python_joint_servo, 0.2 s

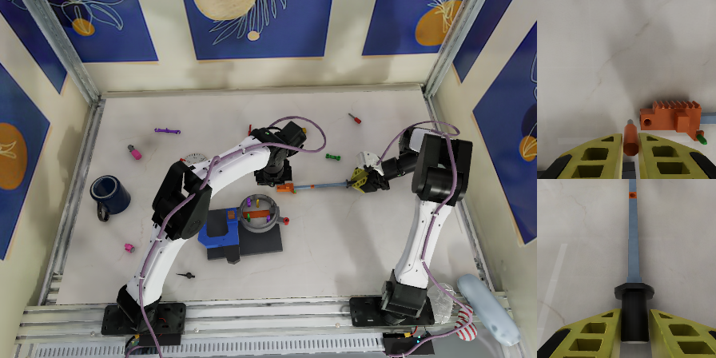R joints -15 132 87 -66 -51 -116, 368 -268 21, -3 81 -59, 100 3 -2, 16. L joints -45 132 112 -59 -7 -45, 363 -25 54, 21 -3 -98, 1 -100 3, 8. Camera -175 -7 977, 51 0 -86, -3 -100 -1
right.servo_j([-0.257, 2.308, 1.520, -1.158, -0.888, -2.021])
right.gripper.move(0.016)
left.servo_j([-0.783, 2.300, 1.947, -1.031, -0.129, -0.780])
left.gripper.move(0.008)

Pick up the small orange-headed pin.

right.servo_j([-0.291, 2.323, 1.561, -1.201, -0.862, -2.062])
right.gripper.move(0.000)
left.gripper.move(0.000)
